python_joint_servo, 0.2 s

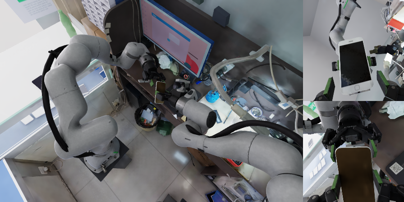R joints -20 48 62 -130 -39 195 17, 420 236 390, 12 84 -52, 73 -43 -53, 68. L joints 67 61 -53 -102 -23 77 -83, 444 271 395, -47 -88 8, 72 -44 -53, 87. Camera 73 16 1176, 31 26 -91, 64 -77 0
right.servo_j([-0.343, 0.833, 1.077, -2.274, -0.673, 3.403, 0.300])
right.gripper.move(0.068)
left.servo_j([1.177, 1.065, -0.928, -1.774, -0.400, 1.335, -1.455])
left.gripper.move(0.087)

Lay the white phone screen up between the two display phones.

right.gripper.move(0.028)
left.servo_j([1.168, 1.021, -0.919, -1.828, -0.428, 1.362, -1.430])
left.gripper.move(0.082)
